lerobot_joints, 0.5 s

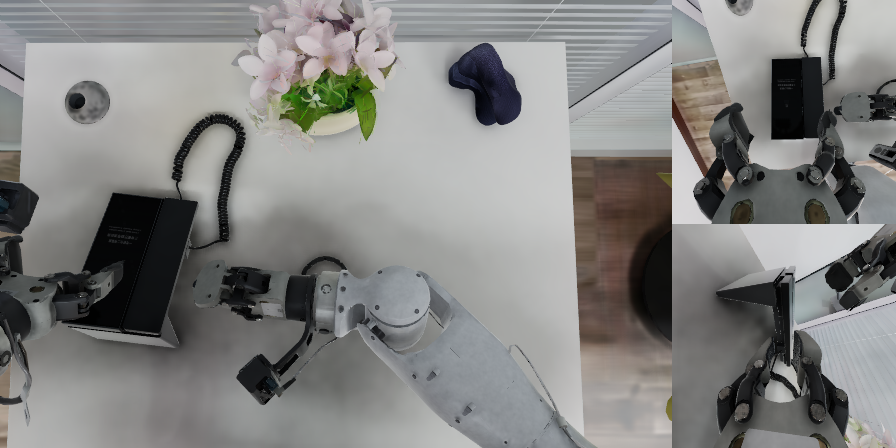R joints -62 -77 35 -69 -141 -6 -40, 330 160 73, 6 99 -13, 45 9 89, 25. L joints 84 -37 -78 -129 43 30 -78, 362 284 161, 43 -5 -90, -12 -99 0, 95. Camera 363 4 700, 8 -2 -100, 1 -100 2
{"right_j1.pos": -62.2, "right_j2.pos": -76.7, "right_j3.pos": 34.7, "right_j4.pos": -69.0, "right_j5.pos": -141.4, "right_j6.pos": -6.2, "right_j7.pos": -40.3, "right_grip.pos": 21, "left_j1.pos": 84.5, "left_j2.pos": -36.9, "left_j3.pos": -78.3, "left_j4.pos": -129.4, "left_j5.pos": 43.0, "left_j6.pos": 29.6, "left_j7.pos": -77.8, "left_grip.pos": 79}

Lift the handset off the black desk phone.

{"right_j1.pos": -59.6, "right_j2.pos": -82.6, "right_j3.pos": 33.5, "right_j4.pos": -62.0, "right_j5.pos": -142.2, "right_j6.pos": -4.9, "right_j7.pos": -39.8, "right_grip.pos": 20, "left_j1.pos": 84.5, "left_j2.pos": -36.9, "left_j3.pos": -78.3, "left_j4.pos": -129.4, "left_j5.pos": 43.0, "left_j6.pos": 29.6, "left_j7.pos": -77.8, "left_grip.pos": 78}
